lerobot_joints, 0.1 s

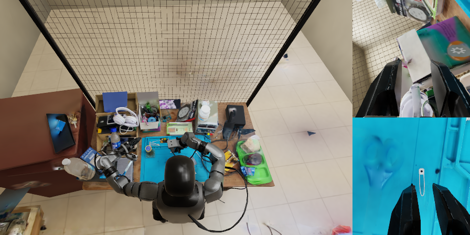R joints -76 -28 65 10 22 41 58, 277 31 36, -11 45 -88, 98 22 -1, 17. L joints -20 56 40 22 86 -88 20, 295 237 148, 68 -70 -19, 14 38 -91, 30. Camera -120 36 1118, 50 -1 -86, 1 -100 2
{"right_j1.pos": -76.5, "right_j2.pos": -28.1, "right_j3.pos": 64.8, "right_j4.pos": 10.0, "right_j5.pos": 22.4, "right_j6.pos": 41.0, "right_j7.pos": 57.5, "right_grip.pos": 22, "left_j1.pos": -20.1, "left_j2.pos": 56.2, "left_j3.pos": 39.6, "left_j4.pos": 21.8, "left_j5.pos": 86.4, "left_j6.pos": -88.2, "left_j7.pos": 19.7, "left_grip.pos": 38}

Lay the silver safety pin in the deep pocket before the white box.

{"right_j1.pos": -76.5, "right_j2.pos": -28.2, "right_j3.pos": 64.8, "right_j4.pos": 10.0, "right_j5.pos": 22.4, "right_j6.pos": 41.0, "right_j7.pos": 57.5, "right_grip.pos": 23, "left_j1.pos": -20.6, "left_j2.pos": 56.0, "left_j3.pos": 39.4, "left_j4.pos": 21.0, "left_j5.pos": 85.8, "left_j6.pos": -87.7, "left_j7.pos": 19.2, "left_grip.pos": 38}
